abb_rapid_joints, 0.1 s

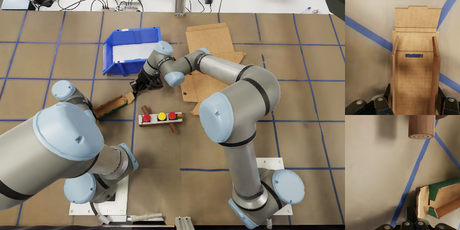R joints 120 -45 85 -129 -52 179, 455 239 27, -32 53 -78, -40 67 62, 0. L joints -55 -90 -147 -32 90 -87, 333 445 12, 0 0 -100, 85 53 0, 56. Camera 28 52 959, 31 -1 -95, 0 -100 1
T_ROB_R: MoveAbsJ [120.0,-45.3,84.6,-129.4,-52.1,179.3], vmax, fine, tool0;
T_ROB_R: g_MoveTo 0.5;
T_ROB_L: MoveAbsJ [-54.9,-90.3,-146.9,-31.9,90.2,-86.7], vmax, fine, tool0;
T_ROB_L: g_MoveTo 55.9;

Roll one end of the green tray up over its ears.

T_ROB_R: MoveAbsJ [121.7,-45.5,83.3,-128.8,-53.3,180.8], vmax, fine, tool0;
T_ROB_R: g_MoveTo 0.1;
